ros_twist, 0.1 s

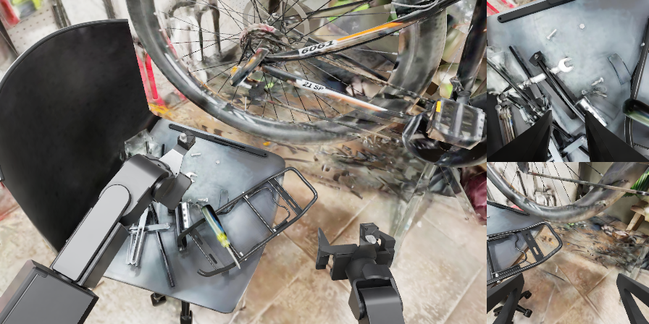R 444 -227 91, 93 1 -37, 1 -100 2, 100. L 565 116 106, 41 -19 -89, -60 -79 -11, 35. Camera 156 42 826, 53 -9 -84, -8 -100 5

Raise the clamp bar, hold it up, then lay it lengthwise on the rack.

right_twist: {linear: {x: 0.000, y: 0.000, z: 0.000}, angular: {x: 0.00, y: 0.00, z: 0.00}}
right_gripper: {position: 0.099}
left_twist: {linear: {x: 0.007, y: 0.018, z: -0.025}, angular: {x: -0.12, y: 0.10, z: 0.68}}
left_gripper: {position: 0.031}
